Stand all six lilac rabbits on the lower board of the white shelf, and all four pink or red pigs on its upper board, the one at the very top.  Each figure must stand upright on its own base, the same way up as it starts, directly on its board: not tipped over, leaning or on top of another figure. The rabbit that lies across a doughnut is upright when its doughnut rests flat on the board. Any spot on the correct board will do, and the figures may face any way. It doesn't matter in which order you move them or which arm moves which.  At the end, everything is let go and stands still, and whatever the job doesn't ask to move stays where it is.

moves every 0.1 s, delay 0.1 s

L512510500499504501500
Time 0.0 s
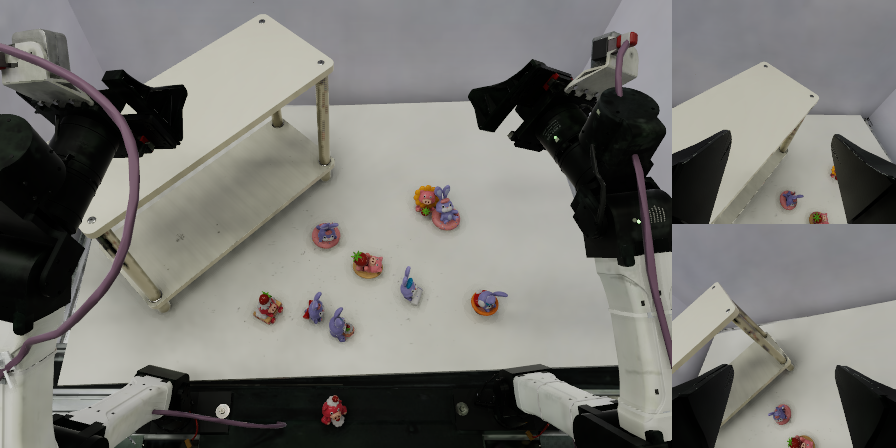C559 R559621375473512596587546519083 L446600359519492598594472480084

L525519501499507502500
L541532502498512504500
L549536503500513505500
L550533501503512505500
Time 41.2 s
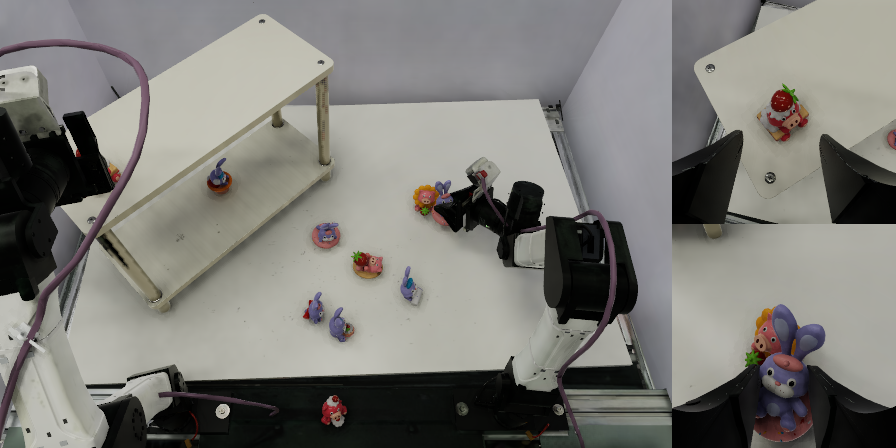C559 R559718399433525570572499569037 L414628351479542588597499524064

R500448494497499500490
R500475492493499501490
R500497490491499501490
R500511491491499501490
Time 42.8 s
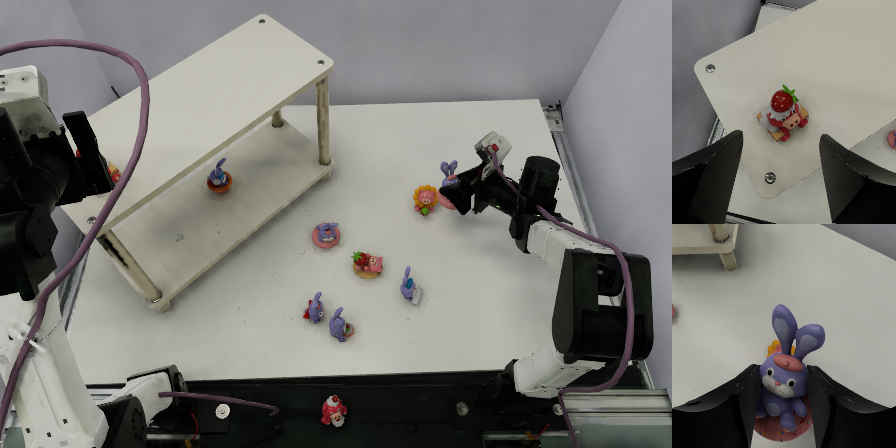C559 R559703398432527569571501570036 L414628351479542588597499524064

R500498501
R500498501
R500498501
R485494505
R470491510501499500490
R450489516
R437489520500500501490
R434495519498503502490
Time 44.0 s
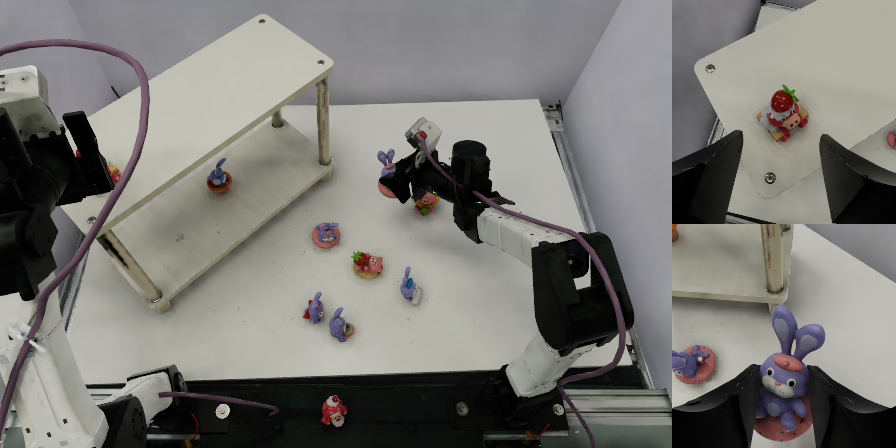C559 R521697400426526562564498577036 L414628351479542588597499524064

R438493505498511502490
R439498504498513502490
R439502502497513501490
R447512506498514501490
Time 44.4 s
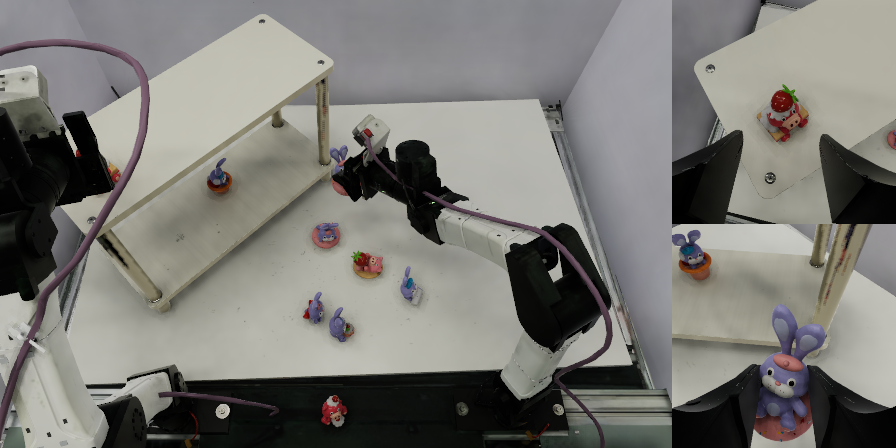C559 R501692398426524563565497576036 L414628351479542588597499524064

R454519510498514500490
R467526520499514500490
R474526528500514500490
R477518540501512501490
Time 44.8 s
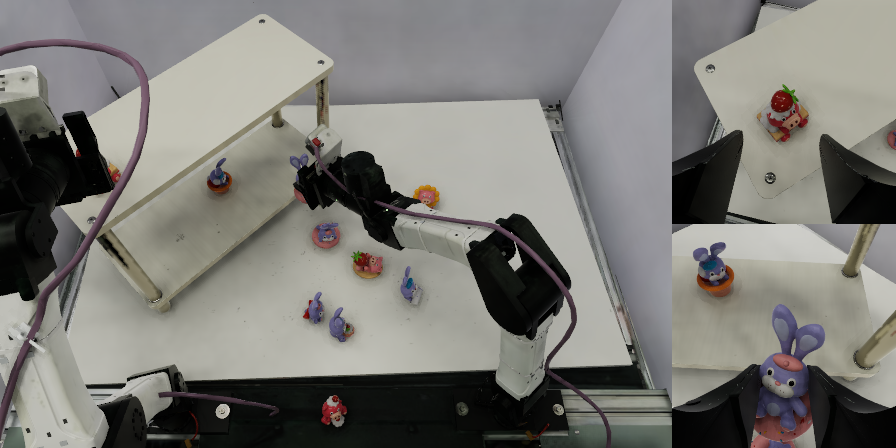C559 R483698397429527566567497574036 L414628351479542588597499524064

R475509546502510503490
R476506542502508503490
R480512534500506503490
R490520522498506501490
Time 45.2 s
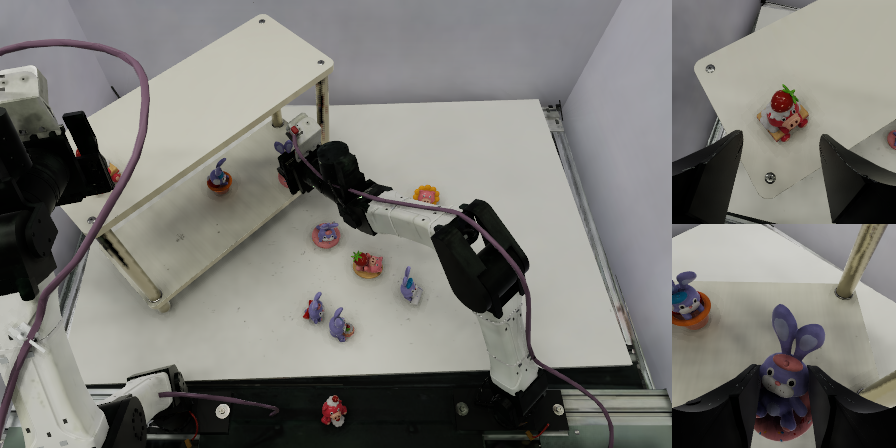C559 R473700410433523570571495570036 L414628351479542588597499524064

R495525516497505500490
R500523509497505500490
R501517508498505500490
R501512507498505501490
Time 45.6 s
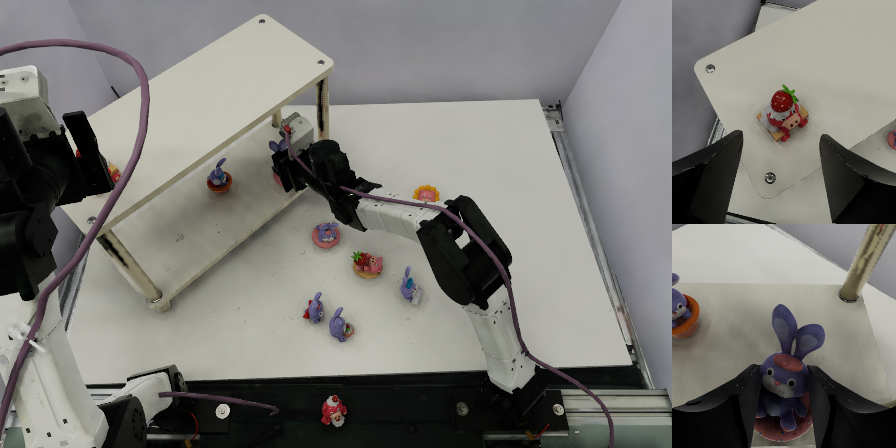C559 R472705412433524570571495570036 L414628351479542588597499524064

R501510507499505501490
R502509507499505502490
R502509506499505501490
R502508506499505502490
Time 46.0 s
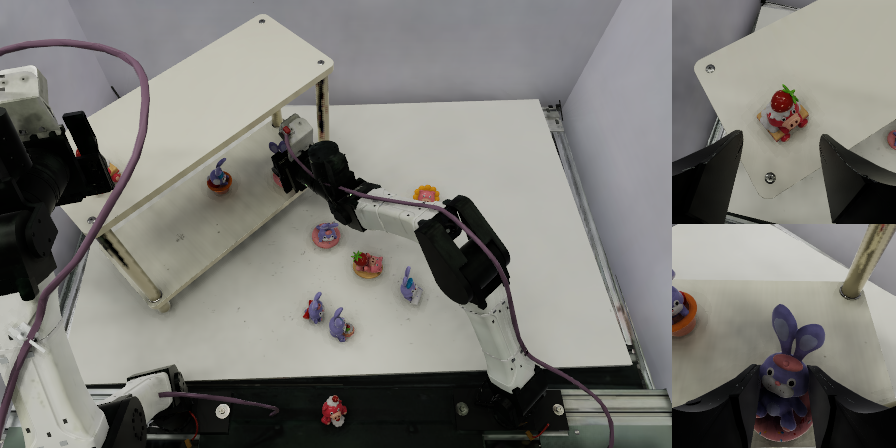C559 R471706413433525570571495570036 L414628351479542588597499524064

R502507506499505502490
R503507506499505502490
R502506506499504501490
R501502504500503501490
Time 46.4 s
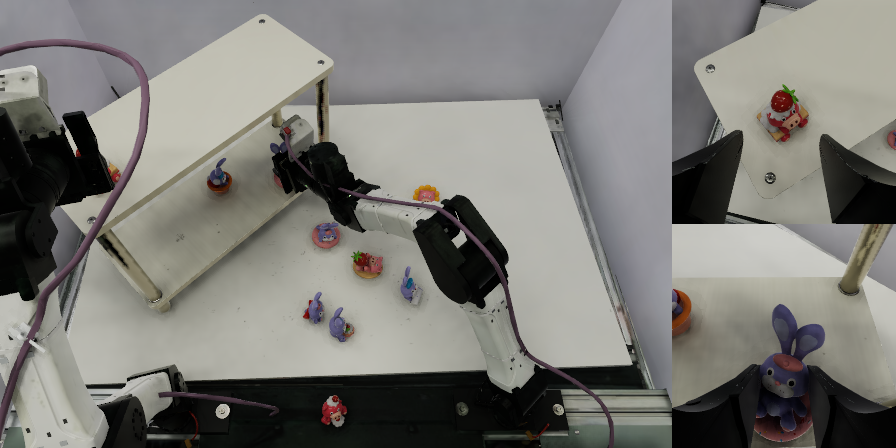C559 R472708413435526571573496568036 L414628351479542588597499524064

R500497503
R500496502
R499496501
R499497500
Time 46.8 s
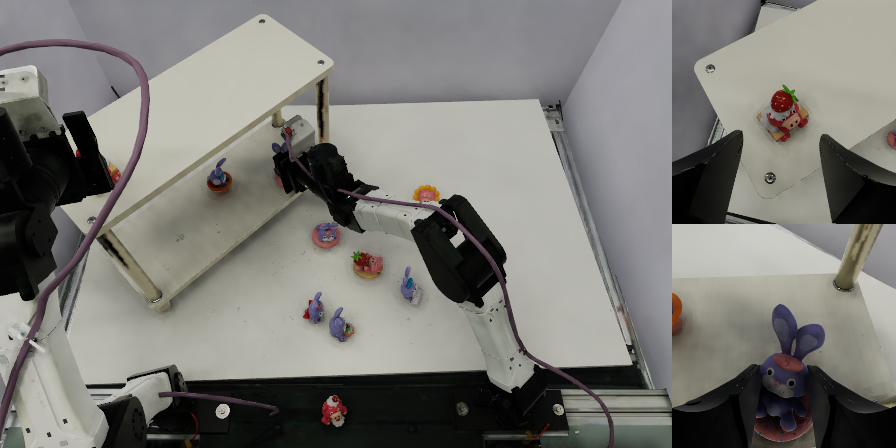C559 R472708414436525573575497566036 L414628351479542588597499524064

R499498499
hold
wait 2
R500500500500500500538
R500500500500499500538
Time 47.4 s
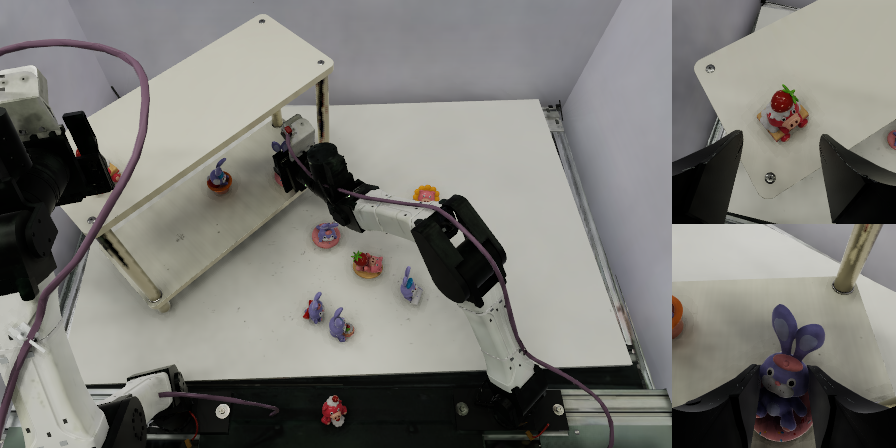C559 R472708414436525573575497566037 L414628351479542588597499524064

R500500499500499500537
R500501499500499500505
R499502498
R500502498
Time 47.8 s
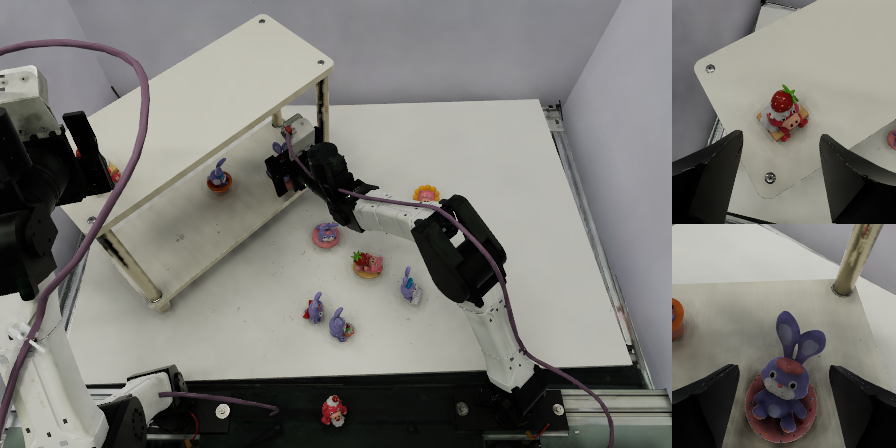C559 R472707415436524573575497566074 L414628351479542588597499524064

R500503498
R501503499
R500503498
R500503498
R500503498
R501503499
R501503499
R501503499
R501503499
R507497492
R513491486
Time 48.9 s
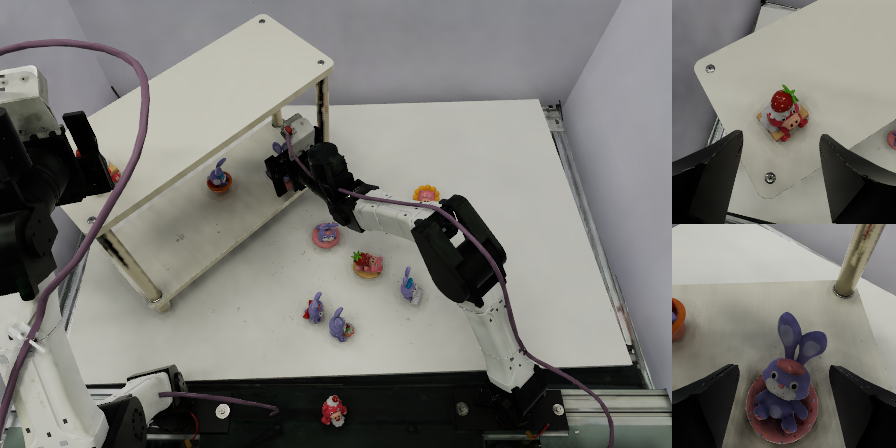C559 R472707414436524573575497567074 L414628351479542588597499524064

R523479473
R529457466
R530442460503502503500
R529441457504503503500
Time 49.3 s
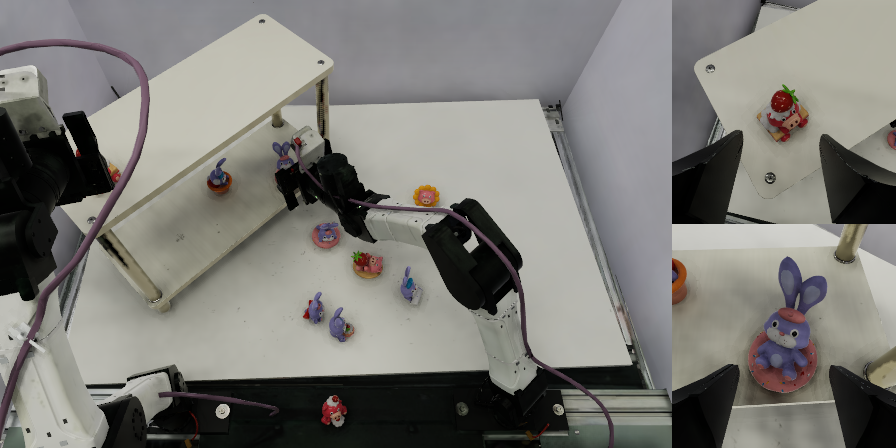C559 R479708406437529572574497567074 L414628351479542588597499524064

R525461448501504500500
R521484438498504497500
R519501432495504496489
R520507431495505496489
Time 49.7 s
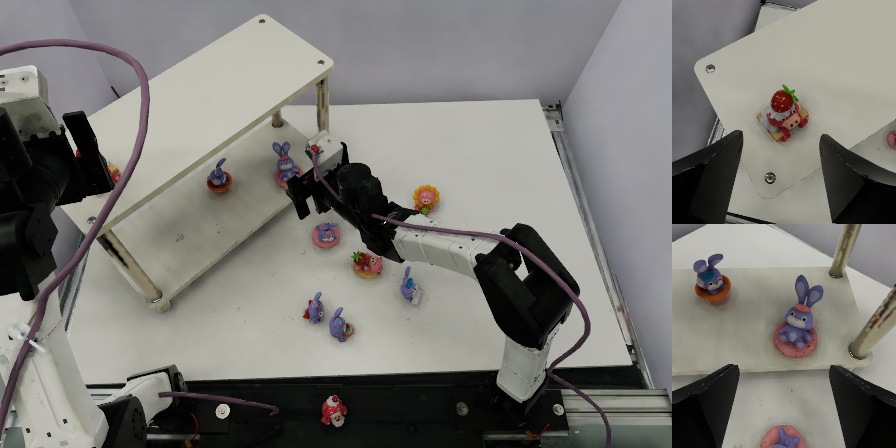C559 R485693390435524573574496567073 L414628351479542588597499524064

R523507434495505497491
R525505436496506498500
R527506437497505498500
R528509437497504498500
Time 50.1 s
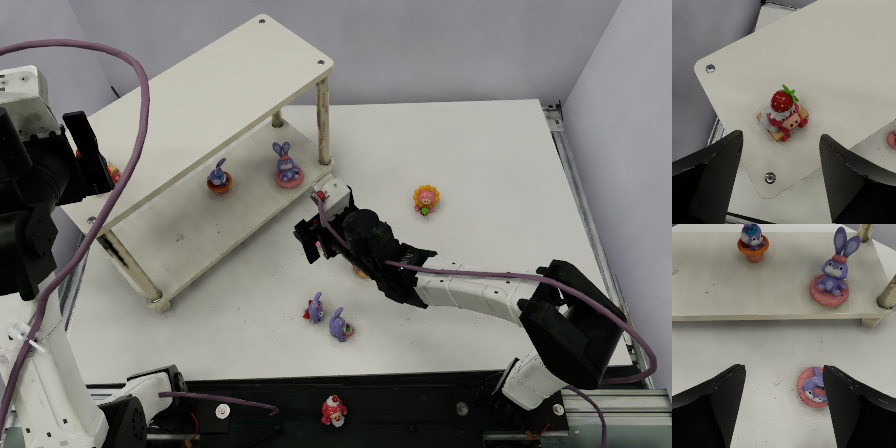C559 R490695366435527571573496569063 L414628351479542588597499524064

R531513439498503498500
R533515440498503498500
R537518442498502499500
R538519444498502499500
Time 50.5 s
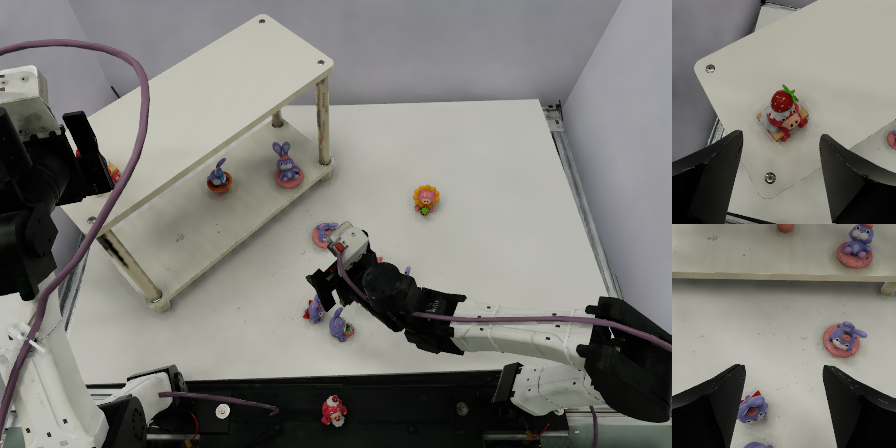C559 R496696345431527567569497572063 L414628351479542588597499524064

R540522450498501499500
R540524455499501499500
R538528464499502498500
R535531471499502498500
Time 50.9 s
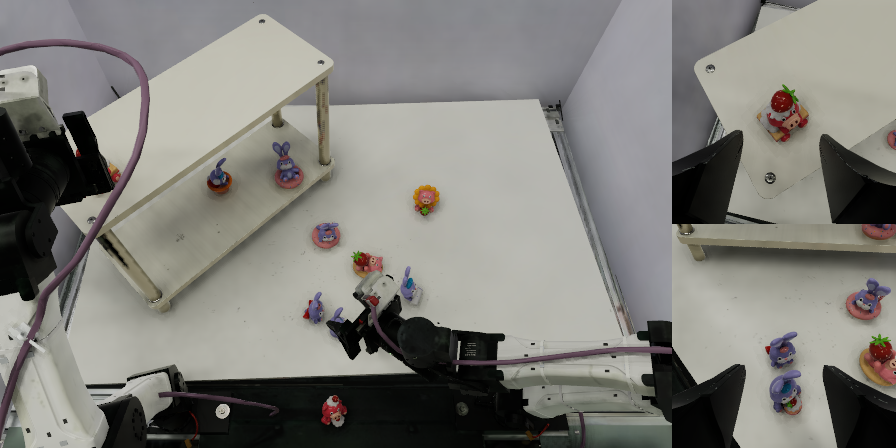C559 R506700326425524562564500577063 L414628351479542588597499524064

R528531483499503497500
R523531491499504496500
R516523499499505496500
R510516503499505496500
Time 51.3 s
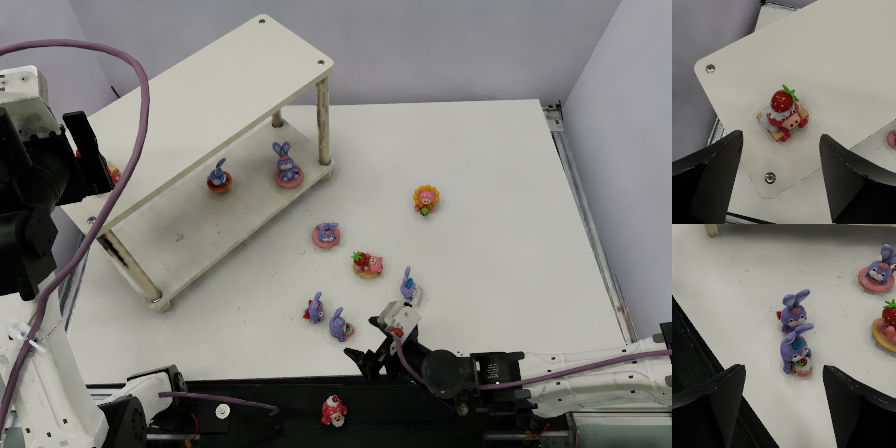C559 R512707318423524559561501579063 L414628351479542588597499524064

R507508505500505498500
R506507505500505498500
R506506505500504498500
R506507505500504498500
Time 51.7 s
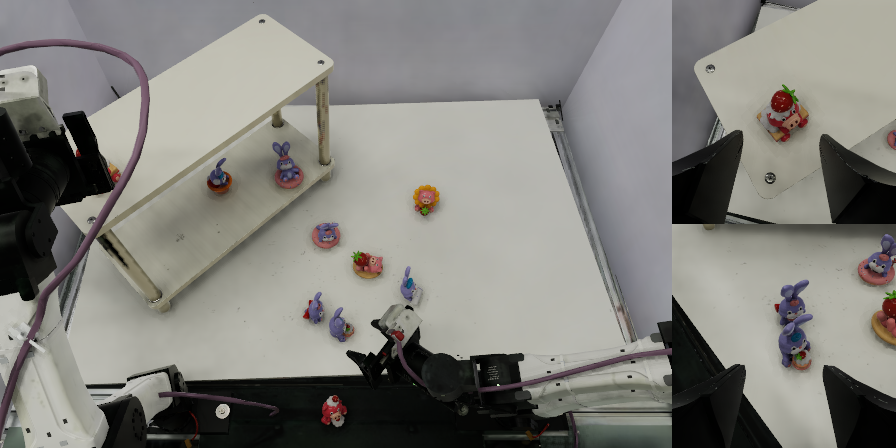C559 R513708318424525560562501578063 L414628351479542588597499524064

R505506503500503498500
R504506502500503498500
R503503502
R502502501
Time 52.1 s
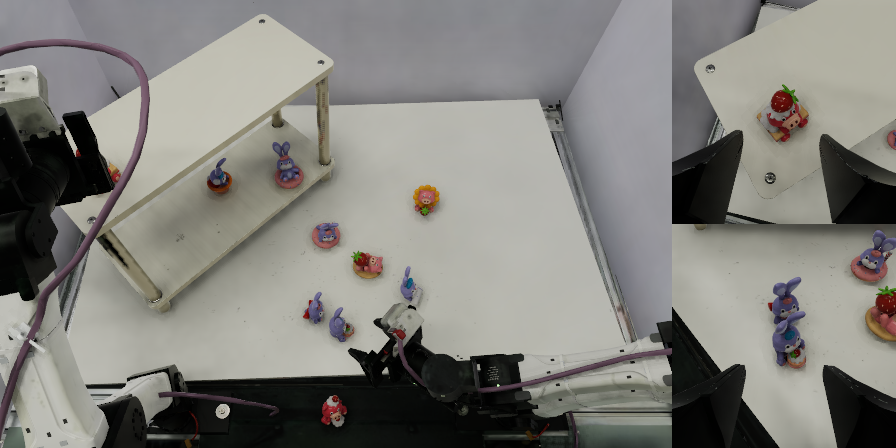C559 R514709319426525562565501576063 L414628351479542588597499524064

hold
R501502499
R500502499
R500502499
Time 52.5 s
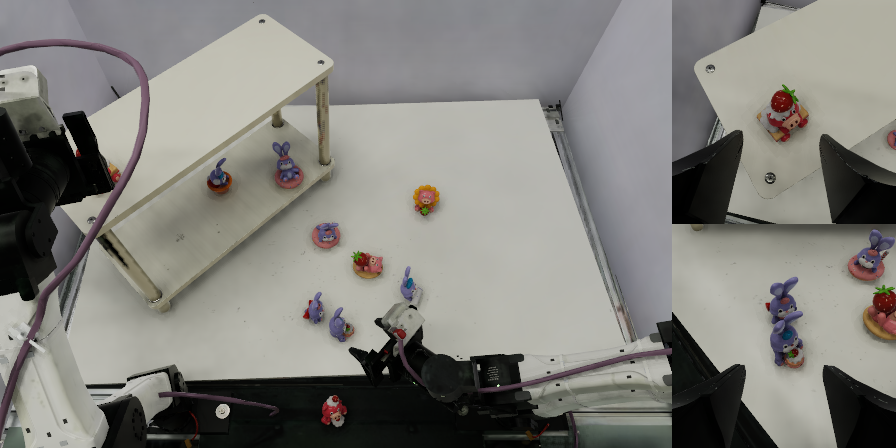C559 R514709319427525563565500576063 L414628351479542588597499524064

hold
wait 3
R491509507
R483519515
R483517514
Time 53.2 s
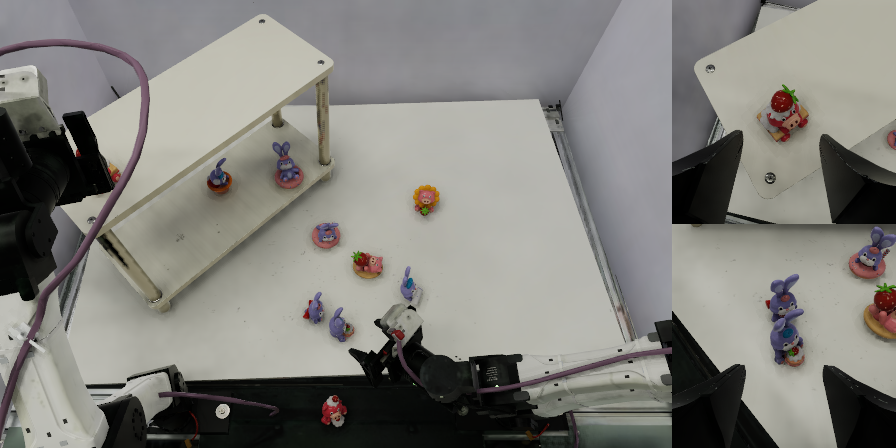C559 R514711319427527563565499576063 L414628351479542588597499524064

R478515517500498504500
R470503516501496509500
R467497517502497512500
R468501517503497510500
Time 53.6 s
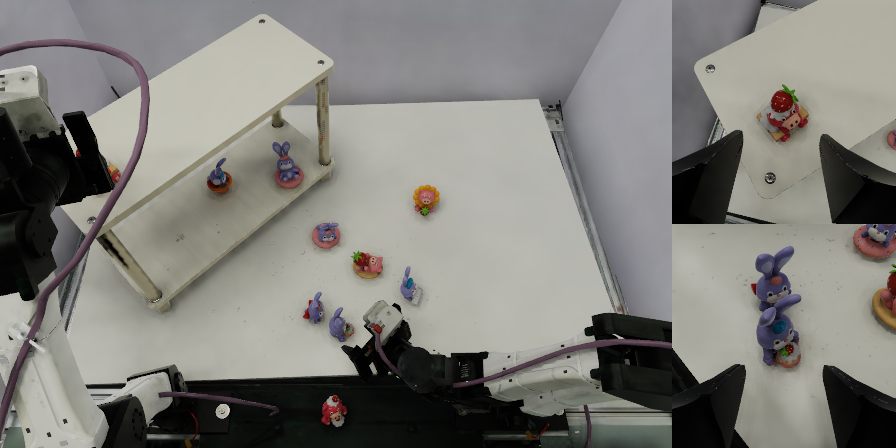C559 R511723324431534564567496574063 L414628351479542588597499524064

R465494517503496512500
R464485517504496514500
R466483516504497513500
R471478511504496512500
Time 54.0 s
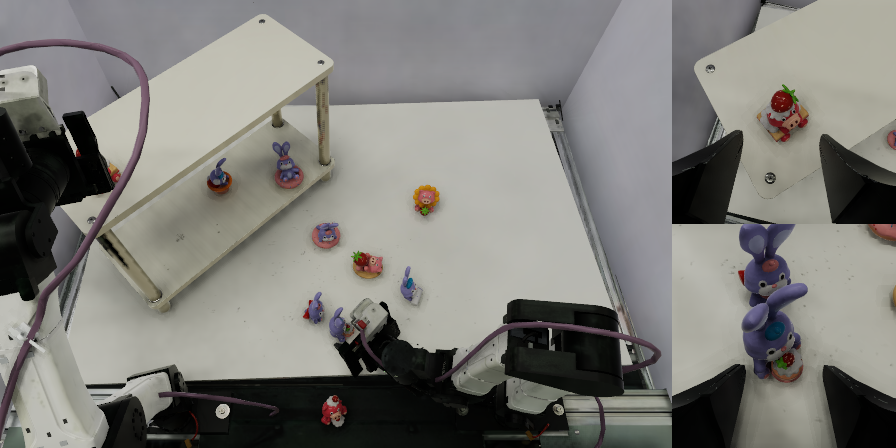C559 R507731328432536564567496574063 L414628351479542588597499524064

R477477508504497511500
R482477507504497509500
R484479506504498508500
R486482506503498507500
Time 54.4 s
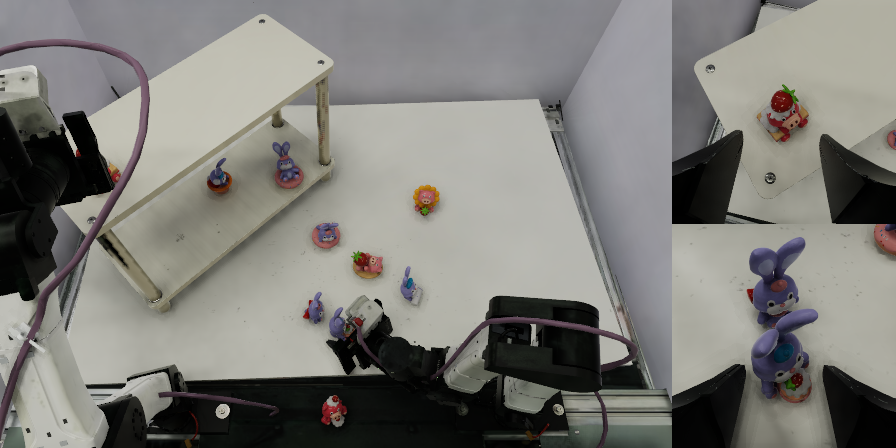C559 R504730329429532563566498575063 L414628351479542588597499524064

R486483506503498506500
R488485505502499506500
R492490503502499504500
R497496500501499501460
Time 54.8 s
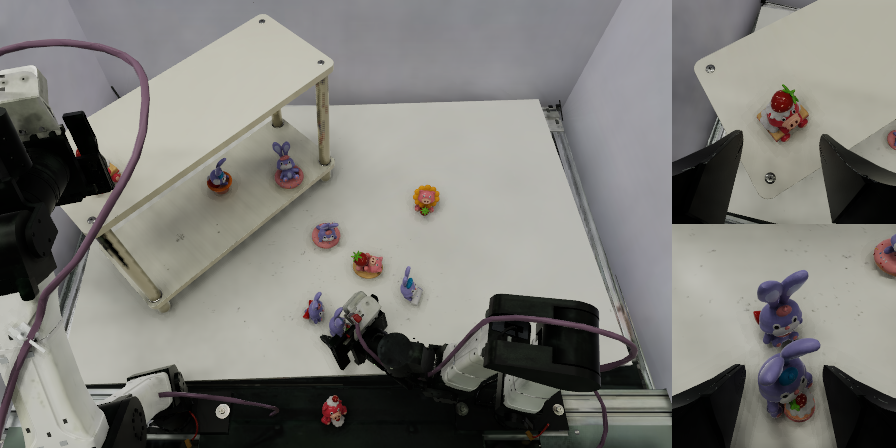C559 R500726330427527563565500576063 L414628351479542588597499524064

R500500500500500500460
R501501500500500499460
R501501500500500499466
R501501500500500499465
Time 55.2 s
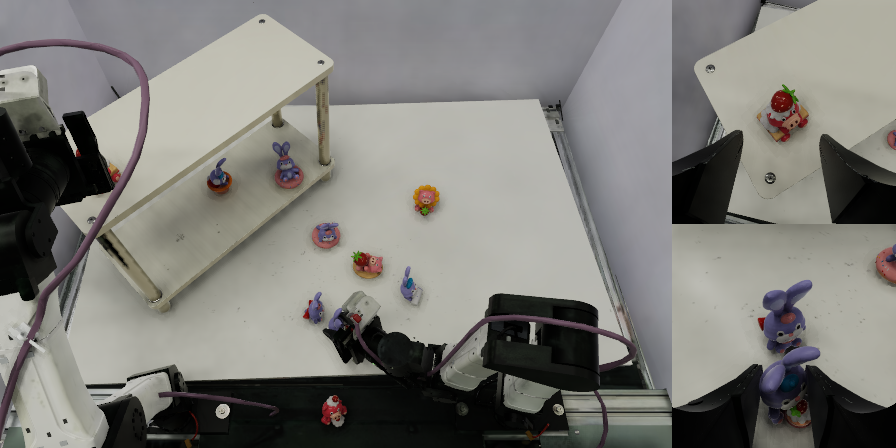C559 R500725330426526562564500576035 L414628351479542588597499524064

R501501500500500500465
R502491500
R502481500
R502463499
R502449499
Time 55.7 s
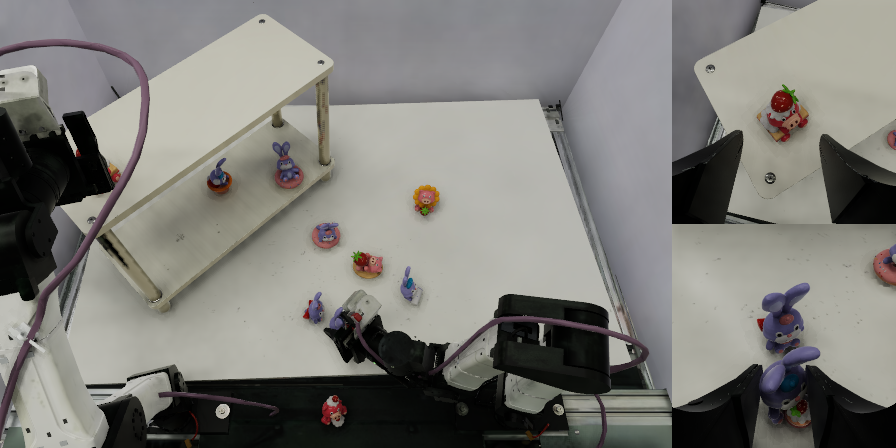C559 R500722330426525562564500576035 L414628351479542588597499524064

R503449498499500497490
R506459498498500493490
R508488497497500489490
R509510497496500487490
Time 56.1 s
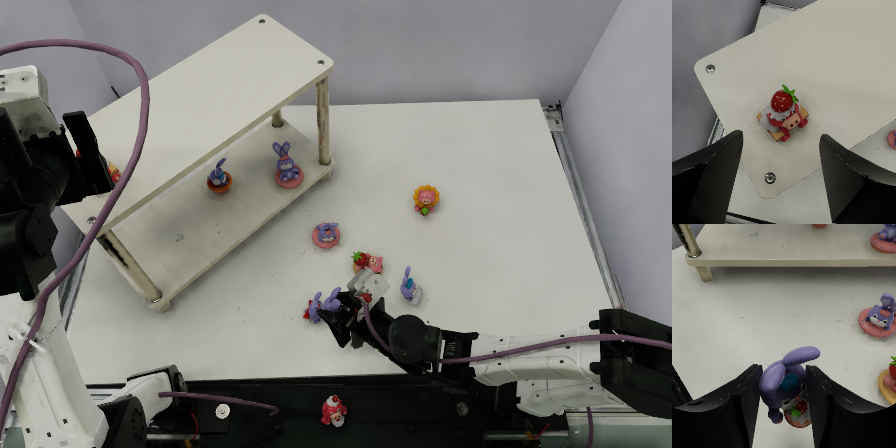C559 R498699331424517563564505577035 L414628351479542588597499524064

R509522497497500488490
R507518498497500491490
R503509499499500496490
R502506499
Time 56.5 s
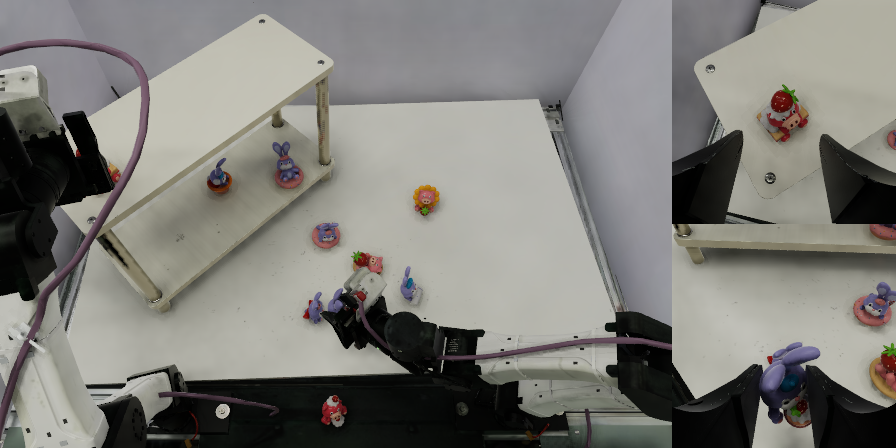C559 R500702330426525562564500576035 L414628351479542588597499524064

R500503499
R500502500
R500502500
hold
hold
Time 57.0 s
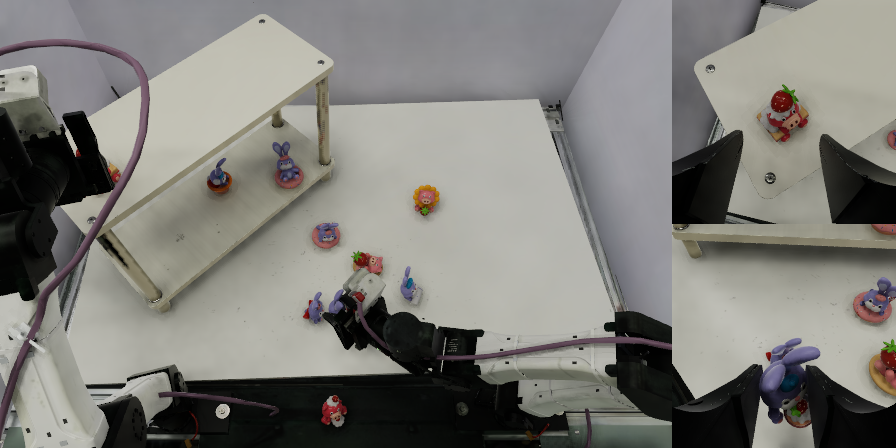C559 R500703330426526562564500576035 L414628351479542588597499524064

hold
R499488506
R497475512501501501490
R488469524
R479465532501502502490
R469478543
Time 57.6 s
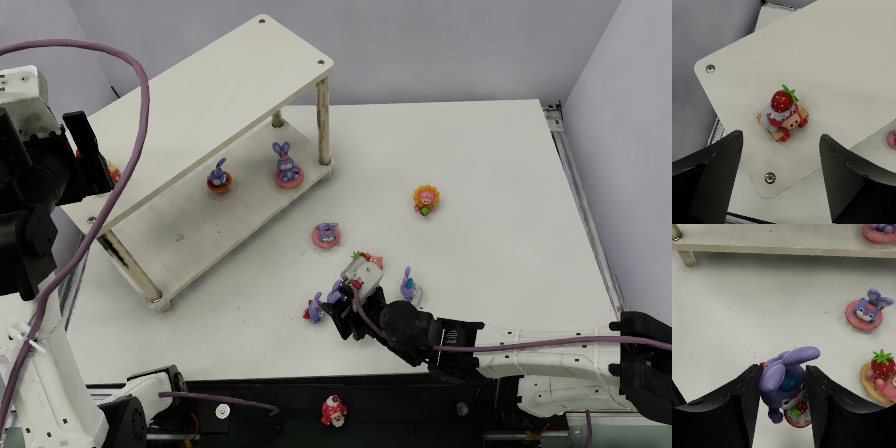C559 R499698335428526564566500575035 L414628351479542588597499524064

R462494549
R460504554499498498490
R458501555500497501490
R456493557502495504490
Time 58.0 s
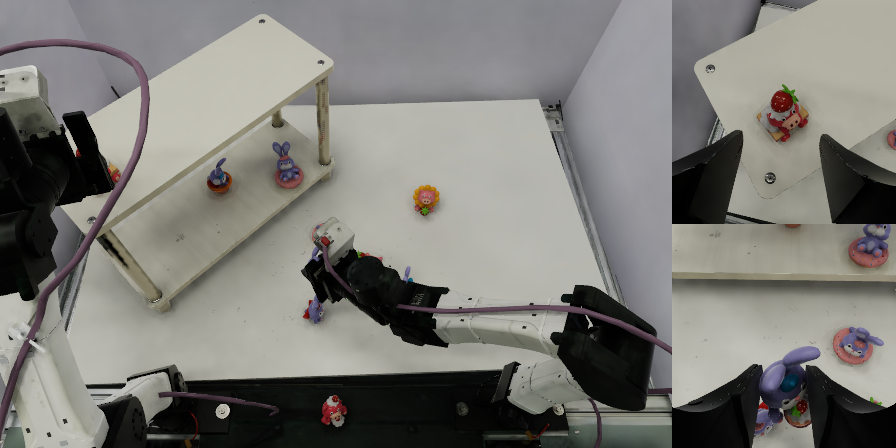C559 R489700351432532566569499572035 L414628351479542588597499524064

R456489558504494507490
R457490559504493508490
R457492559504493508490
R454493555503492508490
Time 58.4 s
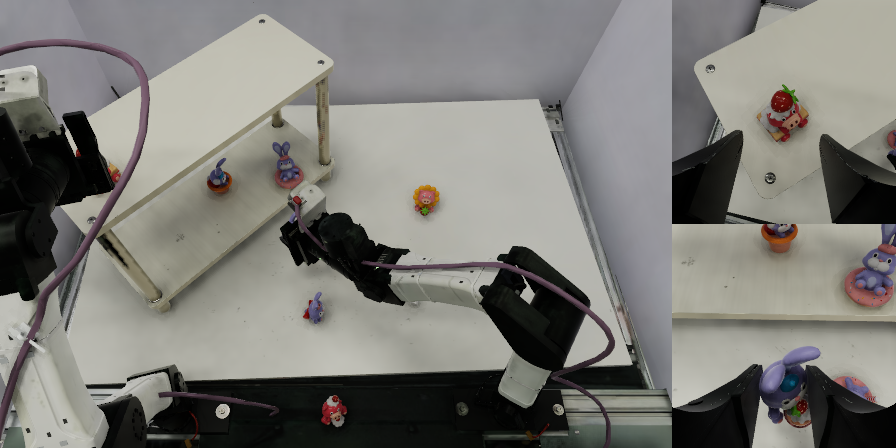C559 R477703371431532565568500573035 L414628351479542588597499524064

R450492551503492509490
R450491541503493508490
R452492534503495506490
R461496525502496504490
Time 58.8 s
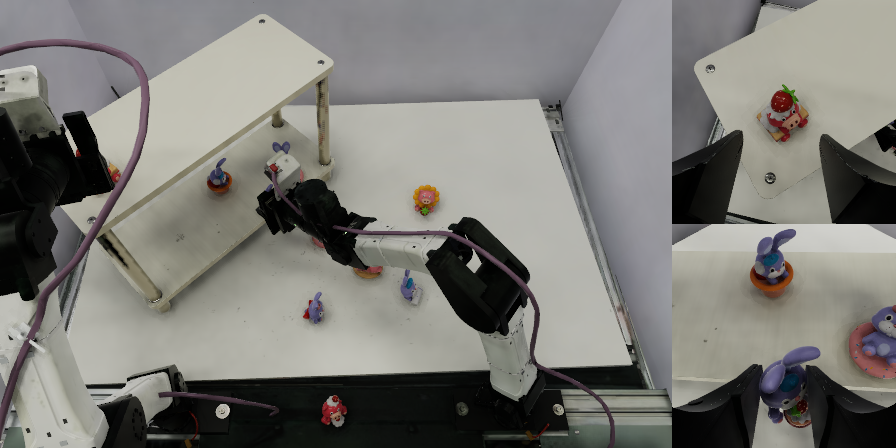C559 R463705387427527562565503576035 L414628351479542588597499524064

R469501520501497502490
R481507511
R488509507
R493506503
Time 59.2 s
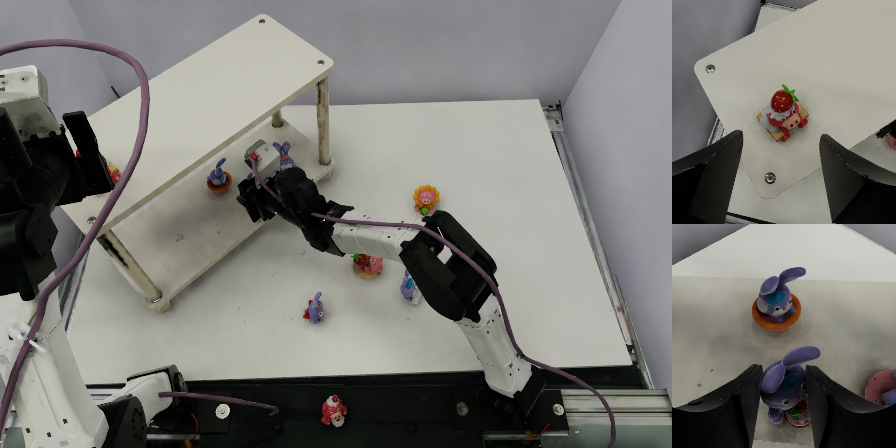C559 R454708394425526561564504577035 L414628351479542588597499524064

R494501502
R495497502
R496497501
R496497501
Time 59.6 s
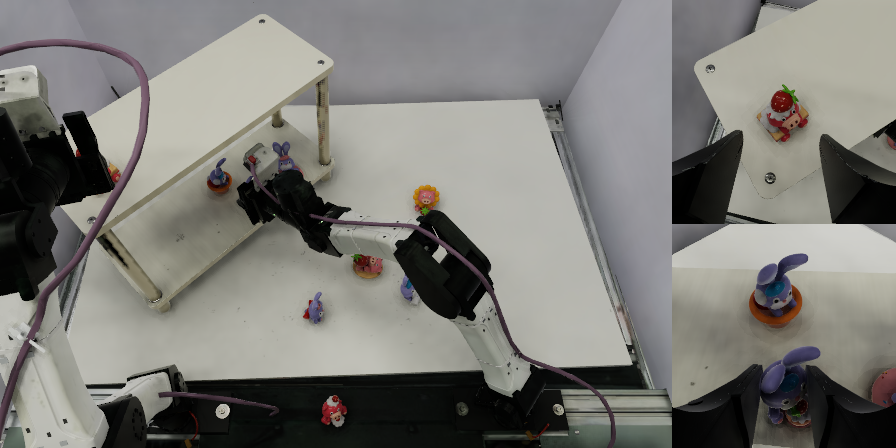C559 R453709394425527561564504577035 L414628351479542588597499524064

R496496501
R496497501
R496497501
R496497501
R497497501
R498497500
R499497500
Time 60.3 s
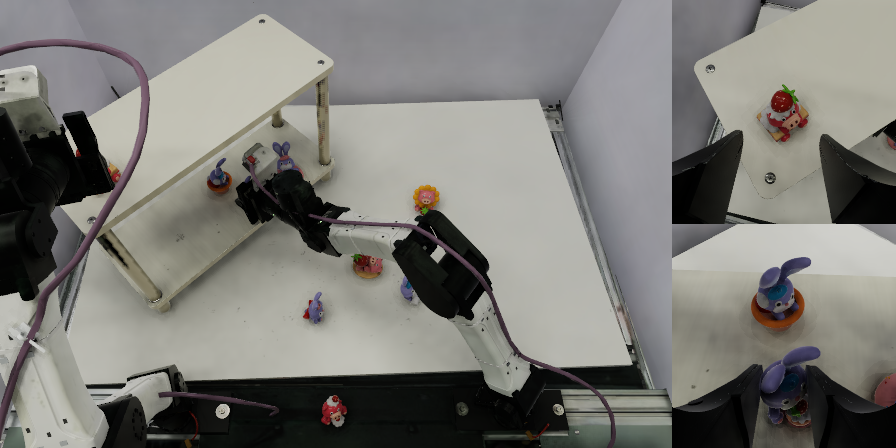C559 R453709394424526560563504578035 L414628351479542588597499524064

R500497500
R500497500
R500497501
R500497501
R500497501
R500497501
R500497501
R500497501
R500497501501501501538
R500498501501501501538
R500498501501501501537
R501500500500500500505
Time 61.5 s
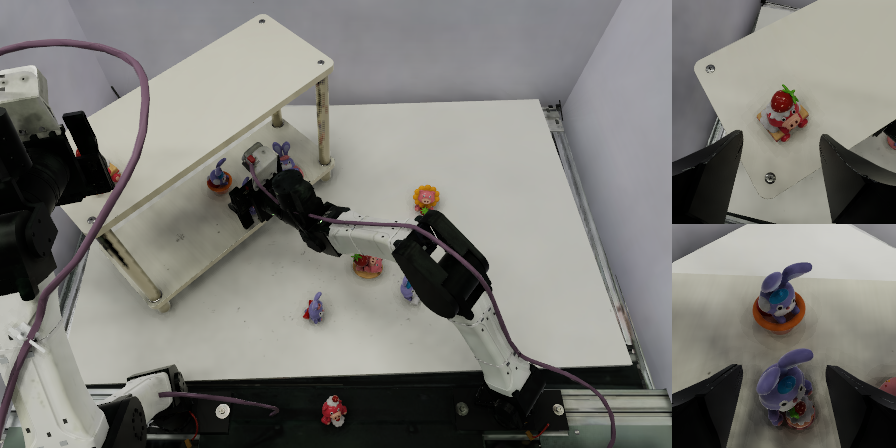C559 R452708394424524560563504578070 L414628351479542588597499524064

R501502499
R501503499
R501503499
R501502499
R501503499
R501503499
R501502499
R501502499
R501502499
R501502499
R501503499
R509496493
R516489486
R530478475
R540459467
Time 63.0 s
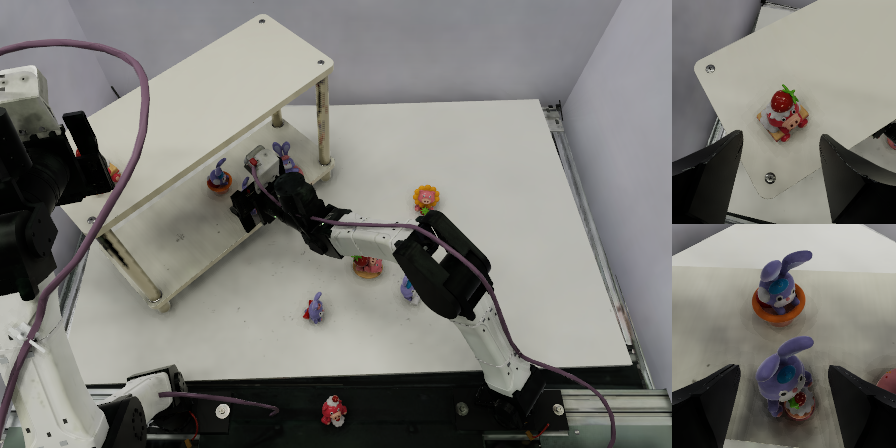C559 R455711393424527560563504578072 L414628351479542588597499524064

R539450461504504504500
R535452458506508505500
R529473447506512505500
R525493436505515504500
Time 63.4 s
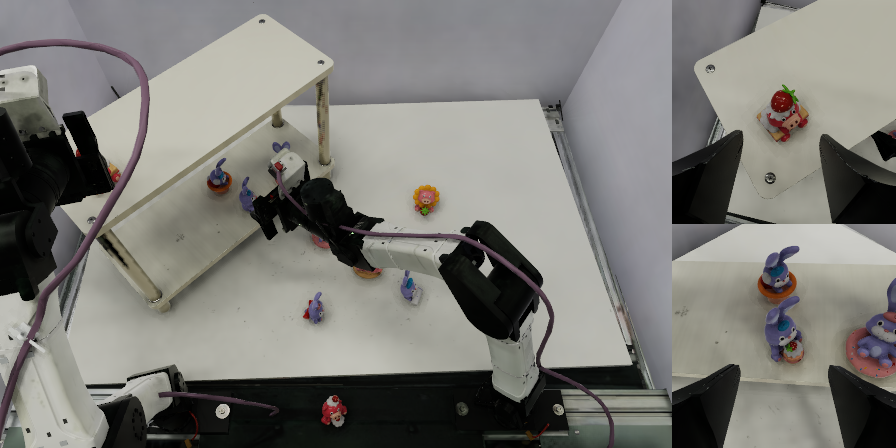C559 R468699382426525563565502576072 L414628351479542588597499524064

R523505428505515504500
R526503430506516506500
R530495442506517508500
R532490450506517509500
